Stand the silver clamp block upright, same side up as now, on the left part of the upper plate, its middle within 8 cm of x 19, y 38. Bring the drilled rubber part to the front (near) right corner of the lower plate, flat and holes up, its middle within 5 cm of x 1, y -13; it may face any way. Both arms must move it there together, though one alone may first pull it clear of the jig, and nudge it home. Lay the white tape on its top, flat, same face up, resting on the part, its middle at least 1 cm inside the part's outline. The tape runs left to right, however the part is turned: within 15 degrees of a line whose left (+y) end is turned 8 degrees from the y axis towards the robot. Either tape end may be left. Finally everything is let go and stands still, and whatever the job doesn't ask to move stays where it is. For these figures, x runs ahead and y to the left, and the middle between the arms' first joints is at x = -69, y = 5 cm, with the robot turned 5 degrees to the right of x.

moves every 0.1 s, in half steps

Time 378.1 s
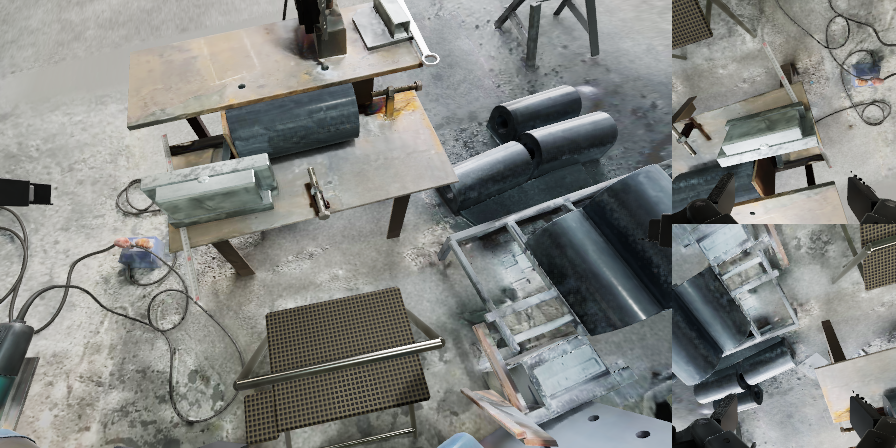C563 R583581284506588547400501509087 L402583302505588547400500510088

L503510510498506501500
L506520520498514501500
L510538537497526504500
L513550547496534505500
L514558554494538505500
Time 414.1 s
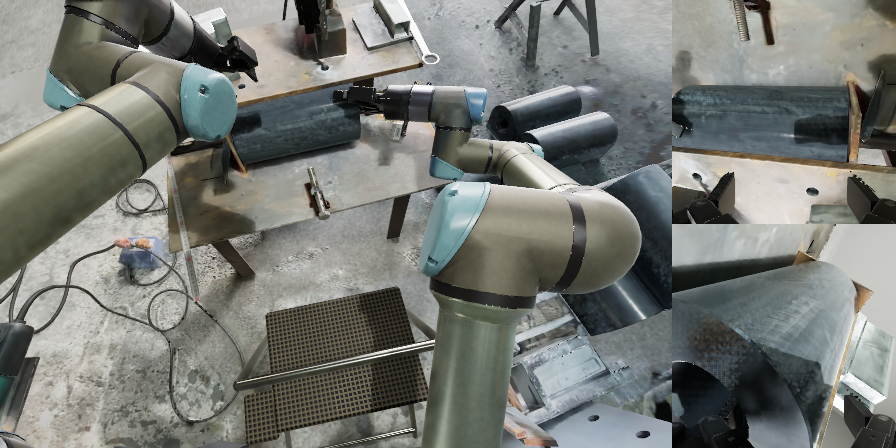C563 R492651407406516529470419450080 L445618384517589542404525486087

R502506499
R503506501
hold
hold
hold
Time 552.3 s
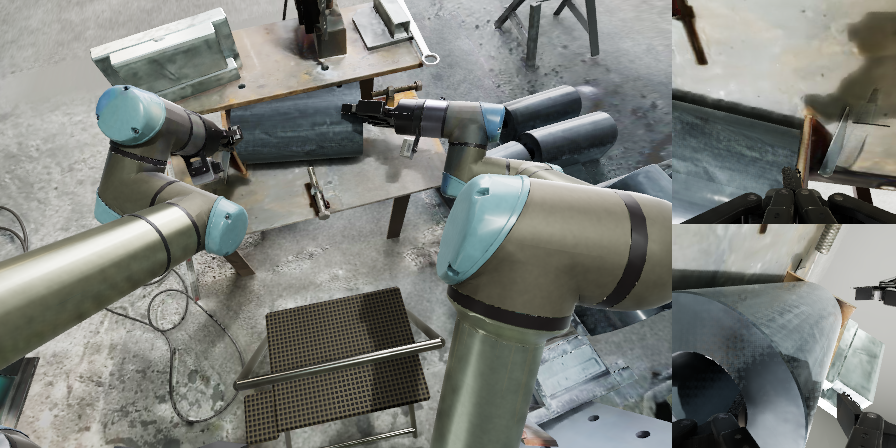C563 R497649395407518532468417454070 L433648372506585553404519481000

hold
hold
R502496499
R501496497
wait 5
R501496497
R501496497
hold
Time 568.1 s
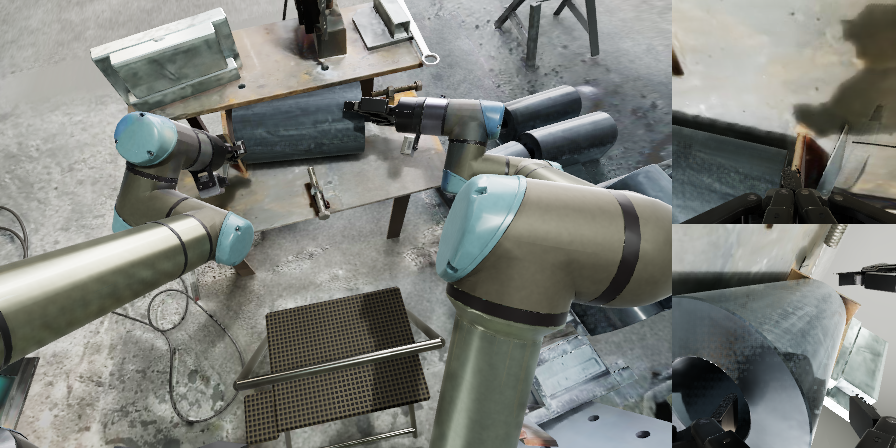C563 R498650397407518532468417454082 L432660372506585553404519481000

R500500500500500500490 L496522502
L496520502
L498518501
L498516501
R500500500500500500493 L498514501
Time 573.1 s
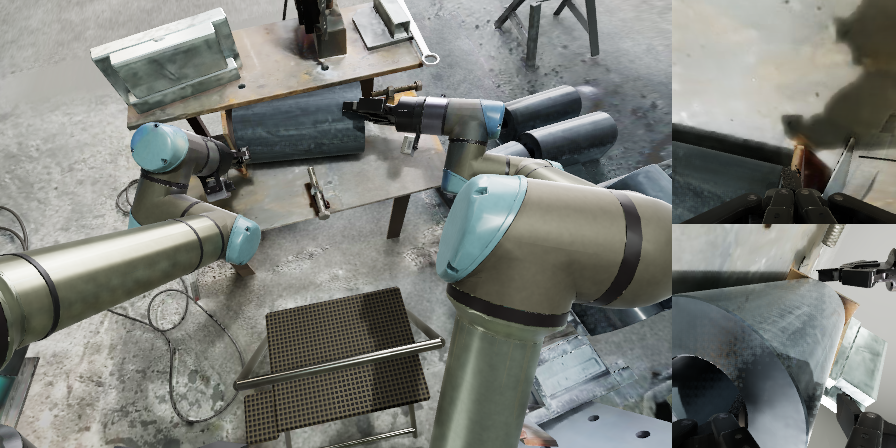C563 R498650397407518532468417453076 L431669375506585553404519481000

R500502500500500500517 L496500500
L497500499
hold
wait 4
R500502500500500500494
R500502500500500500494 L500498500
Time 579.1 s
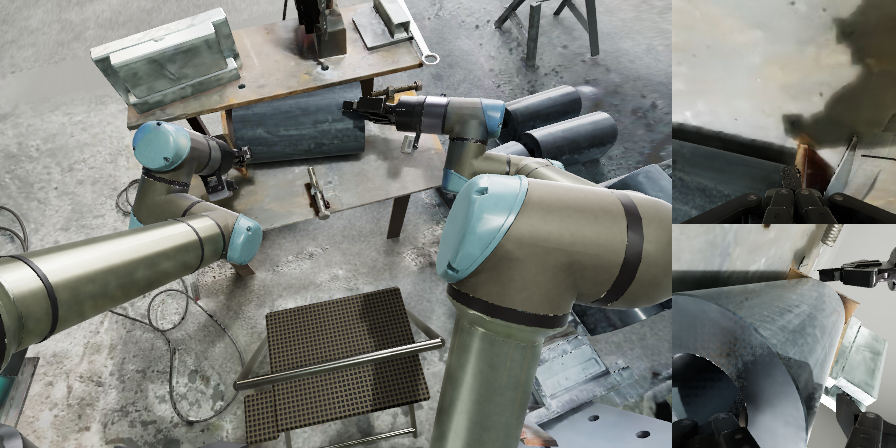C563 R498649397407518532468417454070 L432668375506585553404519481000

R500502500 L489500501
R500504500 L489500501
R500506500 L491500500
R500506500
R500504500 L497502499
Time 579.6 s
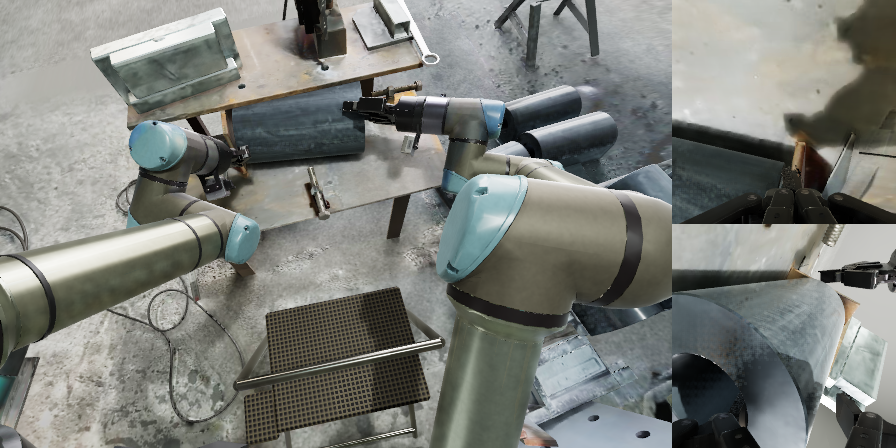C563 R498649397407518532468418453069 L431668376507585553404519481000

R500504500 L497504499
R500506500498500501517 L495504498
R500506500498500501518 L493504499
R501508502497500499517 L492504497
R501508502 L495502498
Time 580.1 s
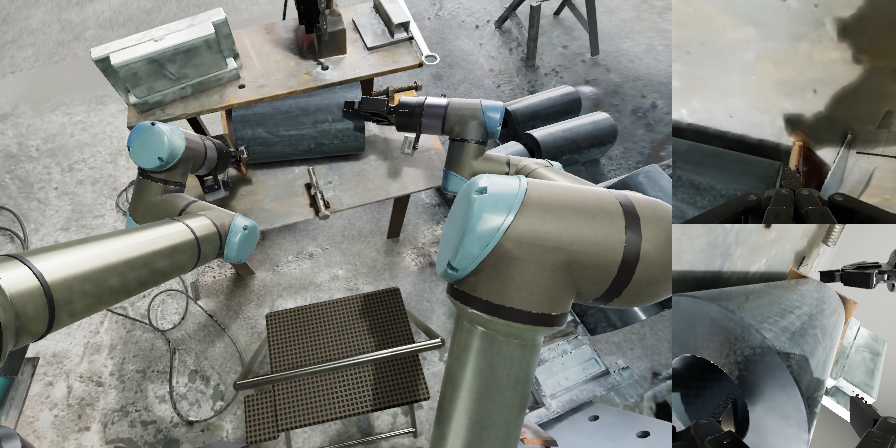C563 R498650397407518531468417454087 L431668375506585553404519481000

R501506502
hold
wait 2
R499496498500500500493 L502500499
R499494498500500500493
R499494498500500500493
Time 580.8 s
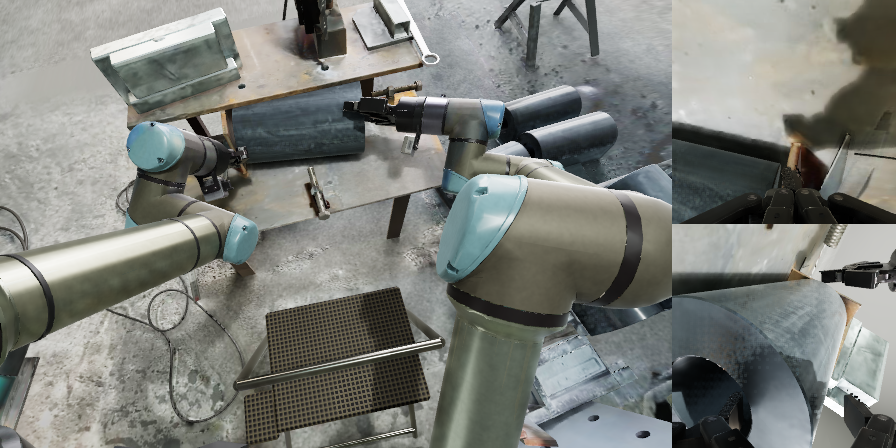C563 R498650397407519531468417454080 L430668375506585553404519481000

R499496498500500500493 L504500498
R497496499500500500493 L506500499
R497496499500500500490 L506502499
R500496500 L504502500
R500496500
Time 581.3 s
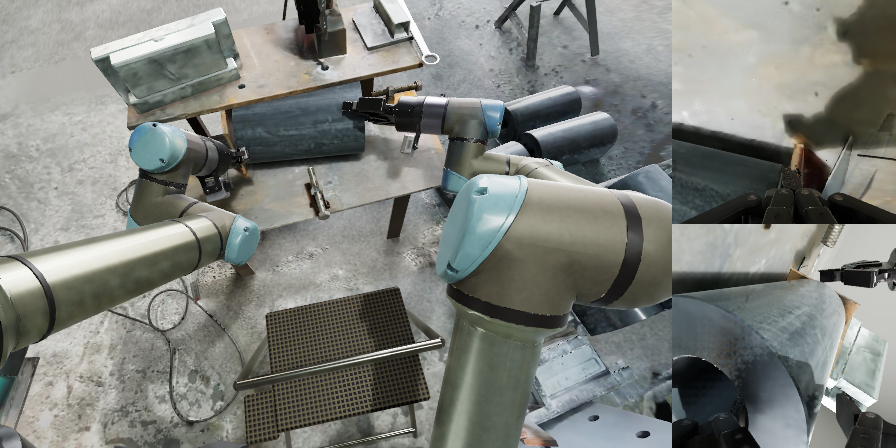C563 R497650397407519531468417454069 L431668375506585553404519481000

R500496500 L503504501
L503504501
R500496500 L503504501
R500494500
R500494500
R500494500 L501498502
R500494500
R500494500
R500494500 L498498501
R500492500
R500492500
R500492500
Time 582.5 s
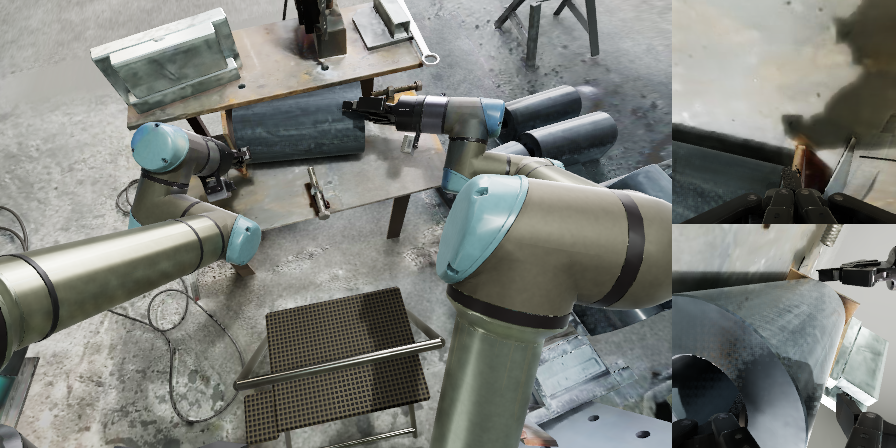C563 R498649397407519531468417455070 L432668375506585553404519481000

R500492500
R500492500
R500492500
R500492500
R500492500
R500492500
R500492500
R500492500
R500492500
R500492500
R500492500
R500492500
R500492500
R500492500
R500492500
R500492500
R500492500
R500492500
R500492500
R500492500
R500492500
R500492500 L503500501
R500492500
R500492500
R500490500
R500490500
R500490500 L502500499
R500492500 L502500499
R500492500 L502500499
R500492500 L503500501
R500492500
R500492500
R500492500
R500492500
R500492500
R500492500
R500492500
R500492500
R500492500
R500492500
R500492500
R500492500
R500492500
R500492500
R500492500
R500492500
R500492500
R500492500
R500492500
R500492500
R500492500
R500492500
R500492500
R500492500
R500492500
R500492500 L503500501
R500490500
R502490499 L504500500
R503490501 L504500500
R503490501 L504500500
R500500500500500500500 L500500500
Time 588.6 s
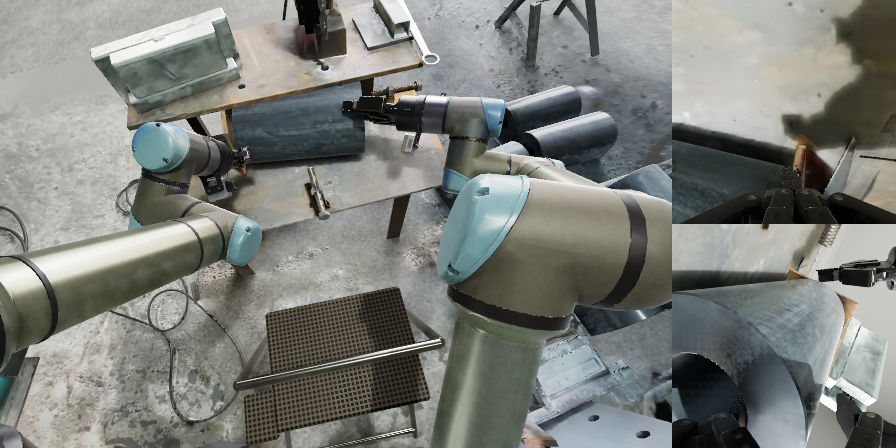C563 R498649397407519531468417455070 L432668375506585553404519481000

L500500500
R500502500
R491502500
R491502500
R491502500
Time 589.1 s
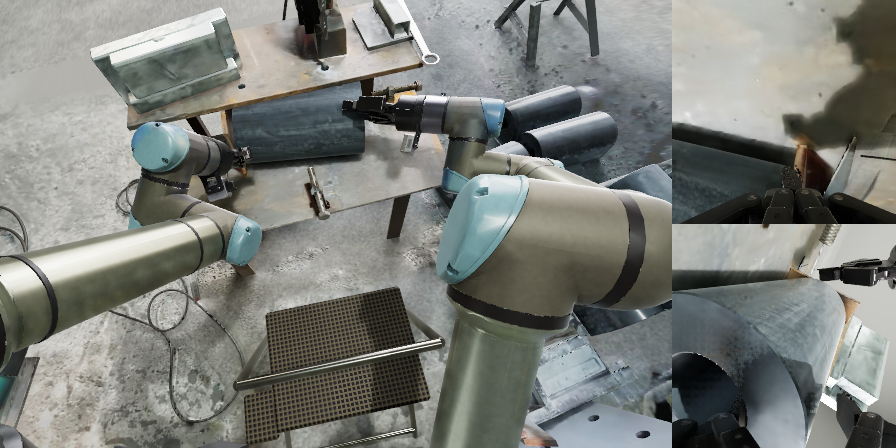C563 R498649397407519532467417455070 L432668375506585553404519481000

R491504500500498500517 L497500499
R491504500500498500517 L496500500
R493504499500498500517 L496500500
R500508500 L496500500
R500508500
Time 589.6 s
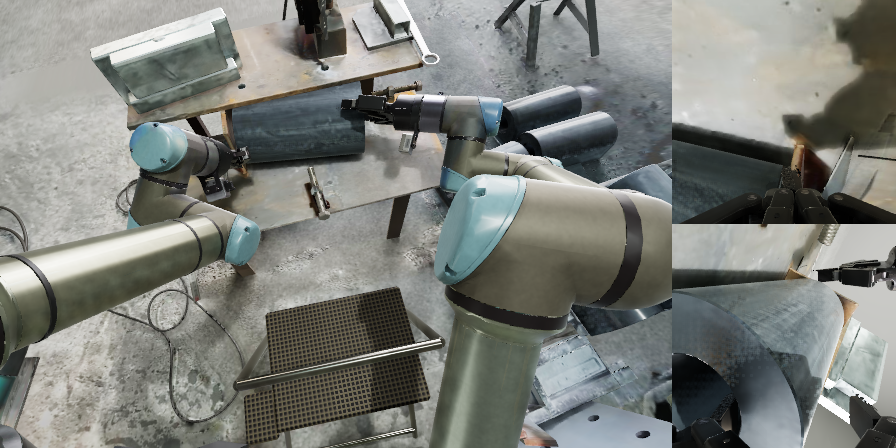C563 R496649397407519531468417454087 L431668375506585553404519481000

R500508500
R500506500
hold
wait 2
L502496499
L503494501
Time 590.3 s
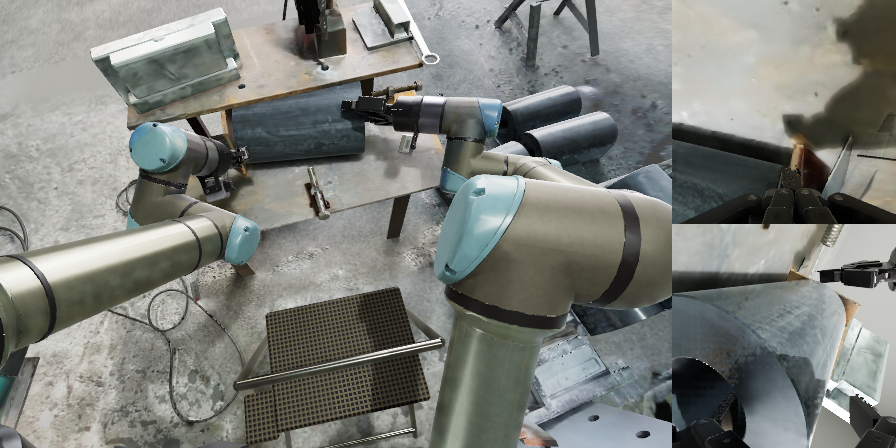C563 R496650397407519531468417455087 L431668375506585553404519481000

L503492501
L504494500
L505492502
L505494502
L504494503
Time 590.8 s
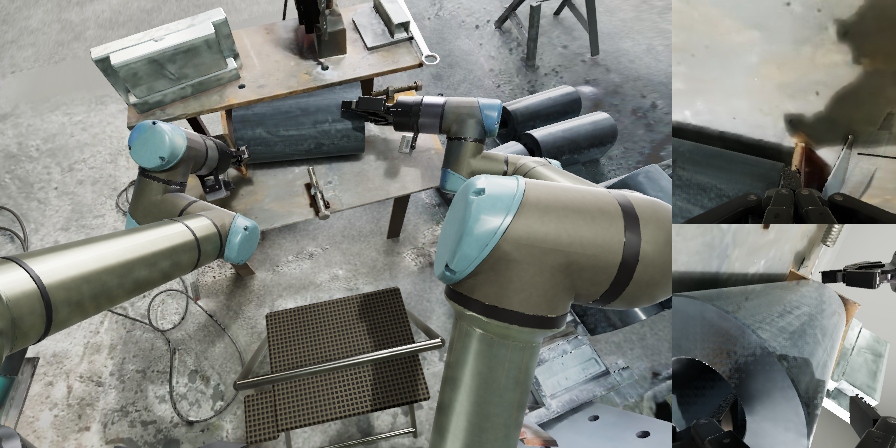C563 R496650397407519531468417455087 L431667375506585553404519481000

L503494501
L503496501
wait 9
L501500502
hold
L502500504
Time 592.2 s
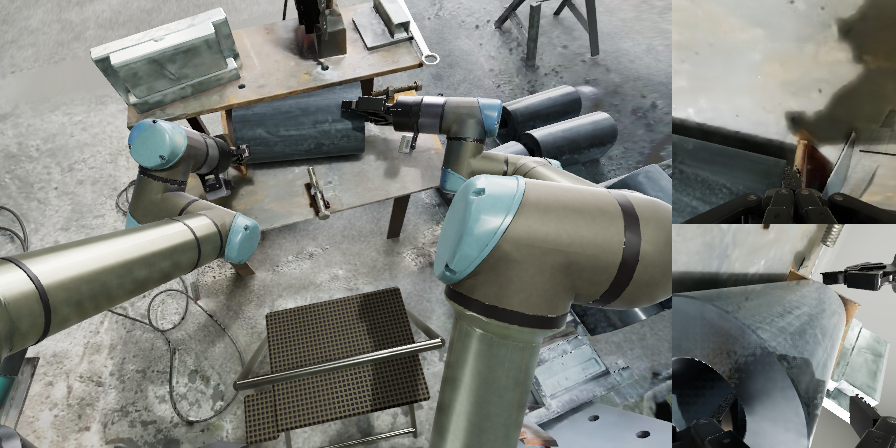C563 R496650397407519531468417455087 L432666375506585553404519481000

hold
hold
L500500500
L500500500
hold
hold
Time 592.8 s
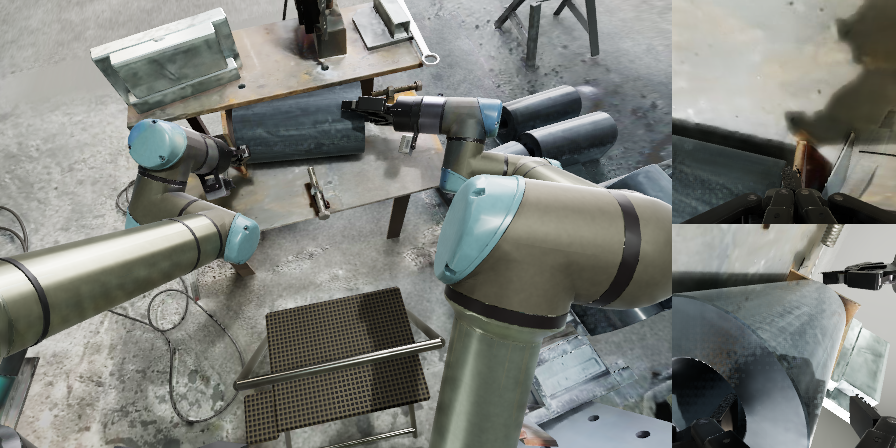C563 R496650397407519531468417455087 L432666375506585553404519481000

hold
hold
L497500499
L496500500
L496500500
L496500500
hold
hold
hold
hold
hold
hold
L502500499
L503500501
hold
hold
L503500501
L503500501
L503500501
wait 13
L501500502
L503500501
hold
hold
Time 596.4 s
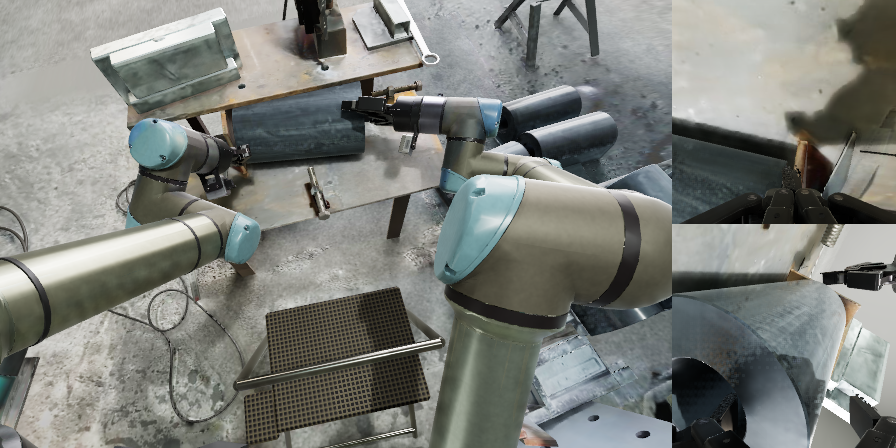C563 R496650397407519531468417455087 L432666375506585553404519481000

hold
L502500499
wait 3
L503500501
hold
hold
L503498501
L503498501
L503498501
L503496501
L503496501
L503496501
L502496504
L502496504
L501496502
L501496502
L502496504
L502496504
L502496504
L501496502
L501496502
L502496504
L502496504
L502496504
L501496502
L501496502
L502496504
L502496504
L502496504
R513500503 L501496502
R523500506 L498496501
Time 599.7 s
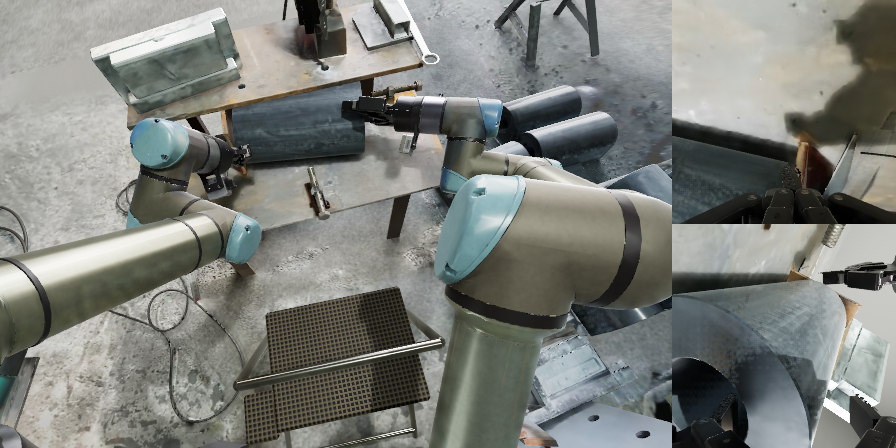C563 R497650397407519531468417455087 L432666375506585552404519481000

R533500508 L497496499
R531496509 L496496497
R531494509 L496492488
R531494509 L495488478
R531494509 L496486471
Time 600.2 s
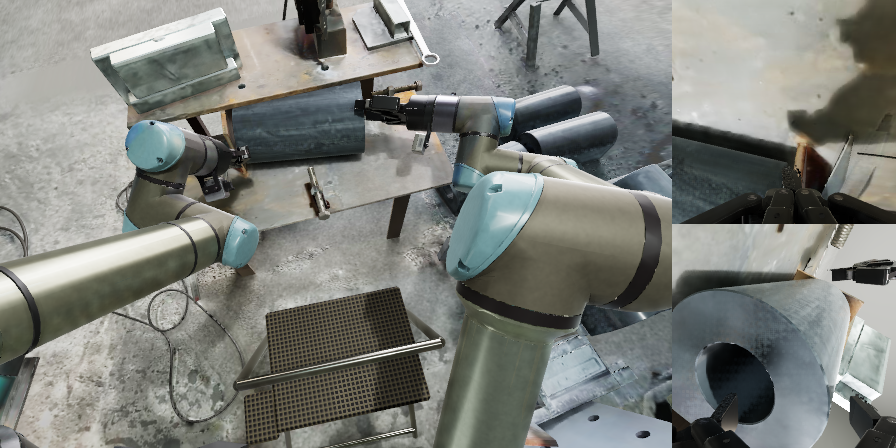C563 R504651399407519531468417455087 L432665373507585553404519481000

R531496509 L498486470
R519494506 L506486477500504500514
R509494504 L516486483501508502514
R505498493500500500483 L521490494499510503532
R509506482500500500483 L521492498499510503519
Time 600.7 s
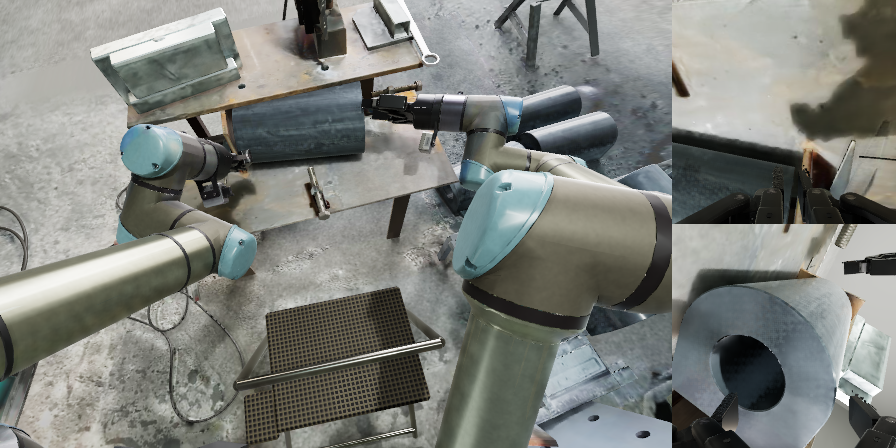C563 R508652400407519531468417455086 L435662369508585553403519485014

R511512474500500500484 L520492503499508503518
R509510478 L519494502500508500505
R510510479503500501481 L517494503500508500519
R511510477503502501481 L514494502500508500519
R512512476502502499482 L515494503501506502518
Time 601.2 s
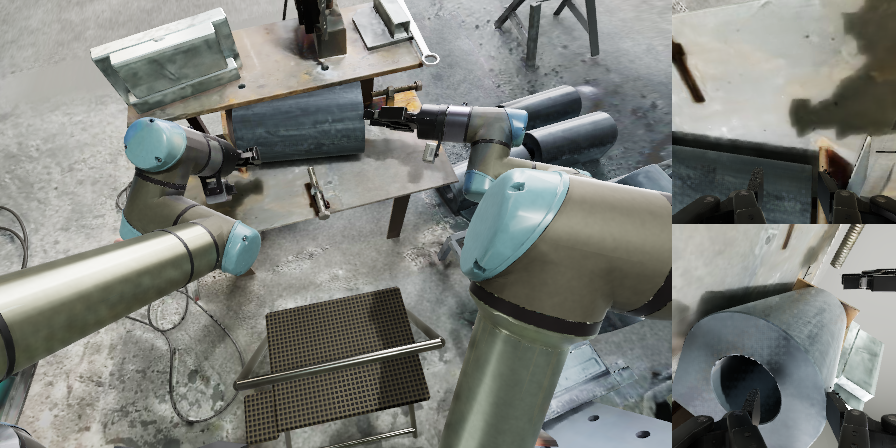C563 R510653393407518531469417453053 L439661369511585552402518492049

R516530474 L519494502501506502500
R512530485 L513494503
R508518485500500500481 L512496501499506503518
R508516480498500501481 L514496502498506501518
R511518474500500500482 L519494502500508500518
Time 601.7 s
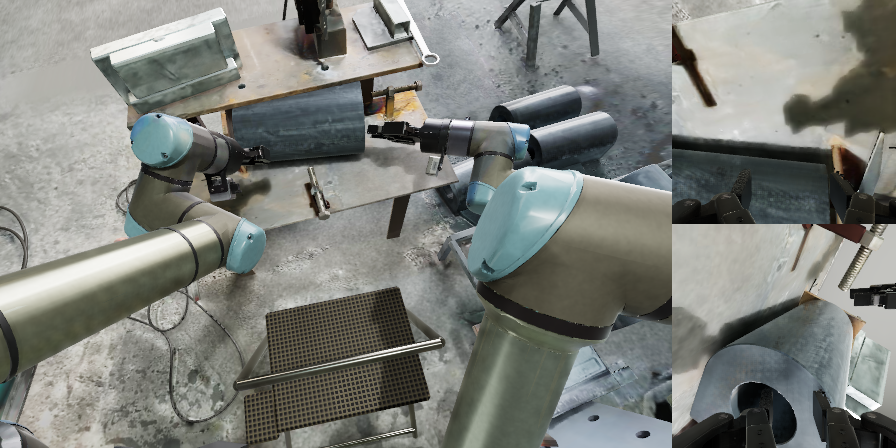C563 R512659388407519531468417455033 L443660369513585551401517497067

R511512474 L517492503500508500500
R509506482 L513496503501506502500
R509506482500500500481 L513496503499506503518
R509508482500500500481 L513496503501506502518
R511512477500500500482 L516496501501508502517
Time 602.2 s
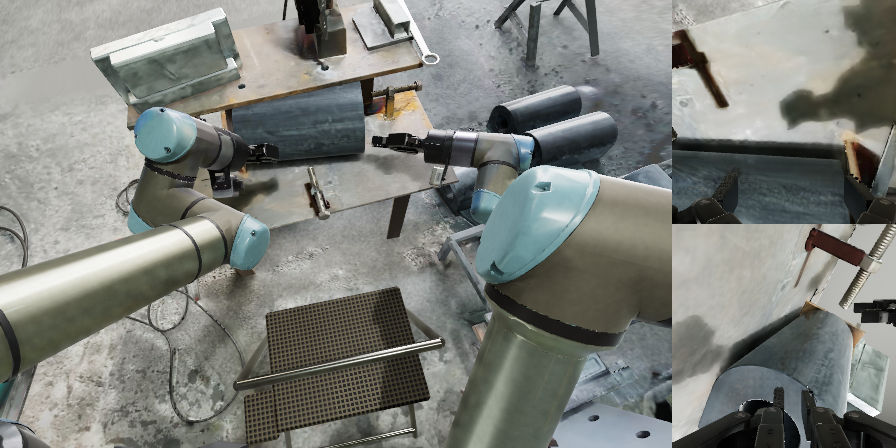C563 R514663383407519531468417455014 L447658370515585550401516502085

R510514475 L517496503500506500500
R509508482 L513498503
R503510483500500500486 L505500502
R496512484500500500486
R492516480502500499487
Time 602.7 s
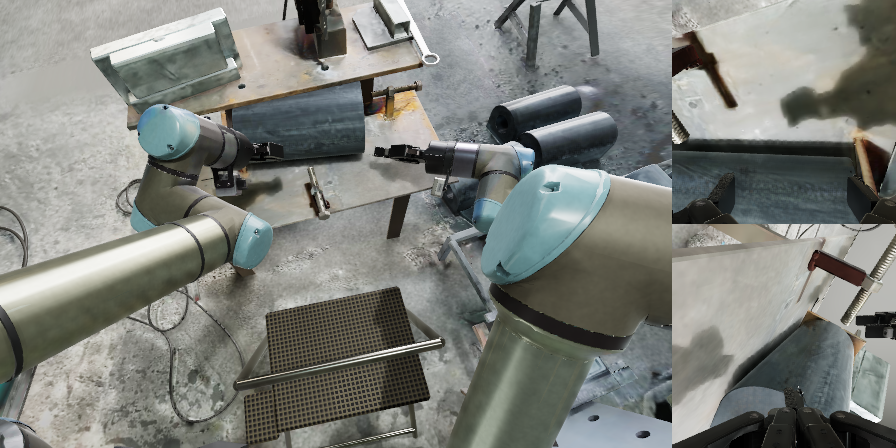C563 R514666379407519531468417455000 L449657370516585550401516504087

R495512487
R489514492
R485514497
R480514497
R483512497
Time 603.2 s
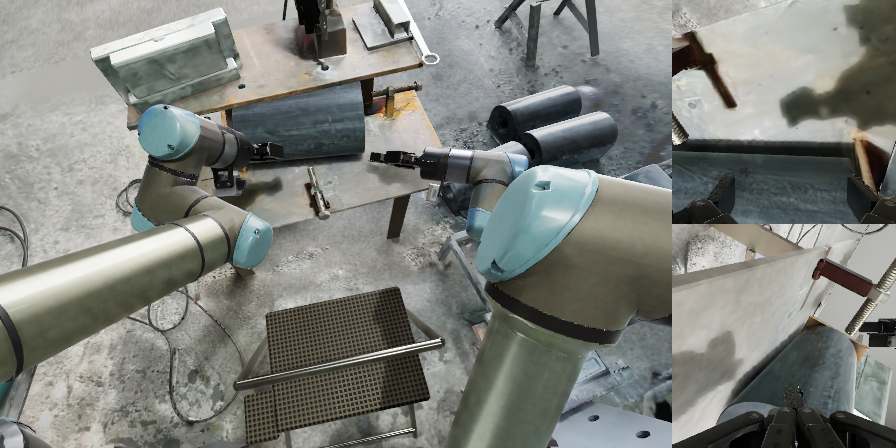C563 R512669377407519532467417455000 L449658370516585550401516504087

R483510497
R486510498
R486508498
R487508500
R487506502
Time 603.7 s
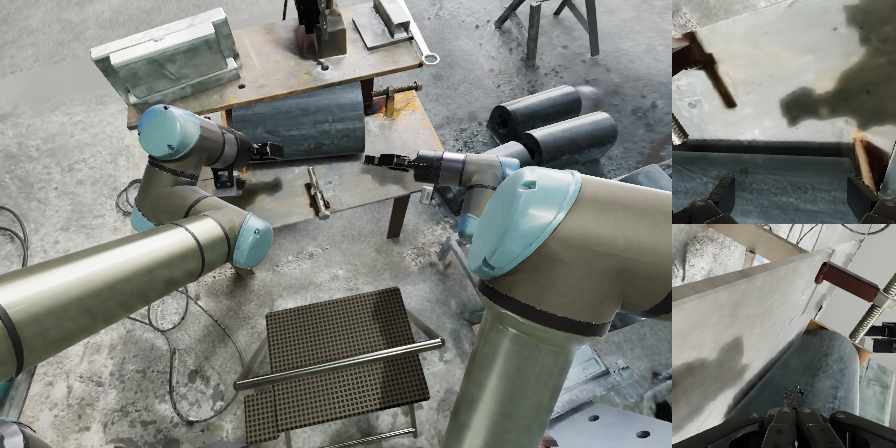C563 R508671377407519532467417455000 L449658370516585550401516504087

R489504501
R493504499
R493504499
R493506499
R491504500
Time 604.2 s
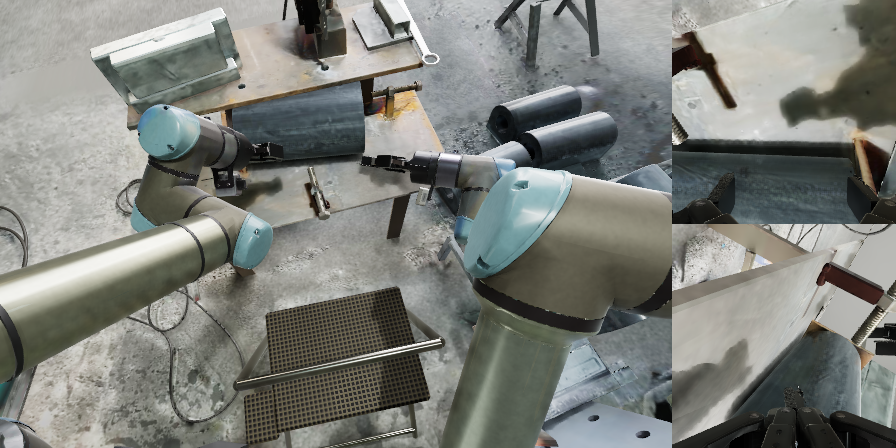C563 R507672377407519532467417455000 L449658370516585550401516504087

R494504501
R494502501
R496504500
R494502501
R494504501
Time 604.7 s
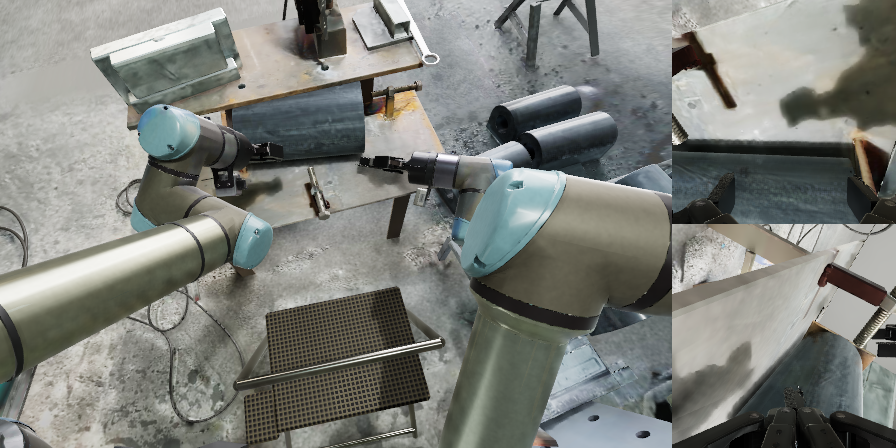C563 R506672377407519532467417455000 L449658370516585550401516504087

R494502501
R496504500
R496502500
R494504501
R494502501
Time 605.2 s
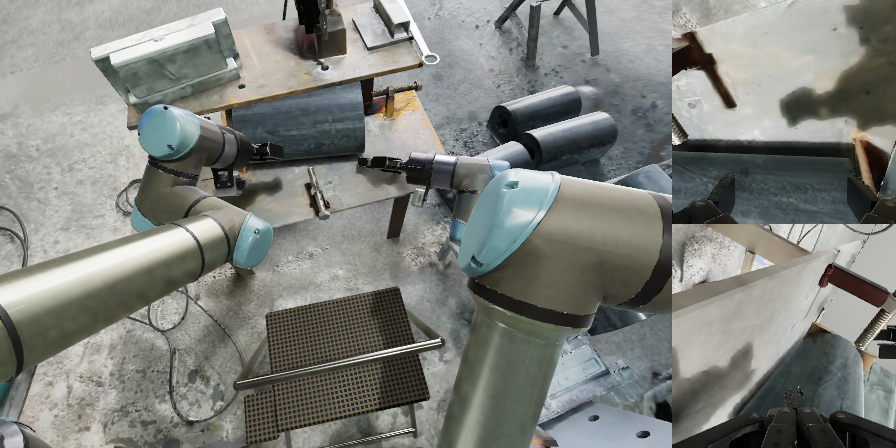C563 R504673377407519532467417455000 L449658370516585550401516504087

R494504501
R496504500
R497504499
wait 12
R499504503
R498504505
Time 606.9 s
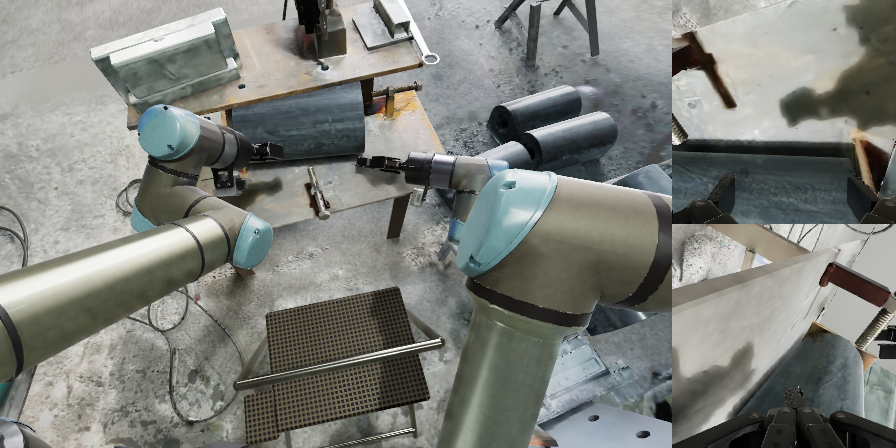C563 R504673377407519532467417454000 L449658370516585550401516504087

R499504507
R498504505
R498504505
R499504507
R498504505
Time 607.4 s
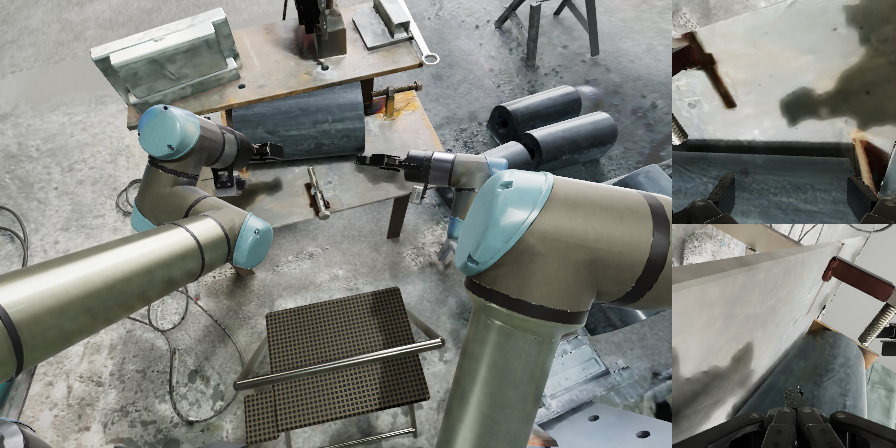C563 R504673379407519532467417454000 L449658370516585550401516504087

R500504504
R499502503
R499502503
R499502503
R499500503
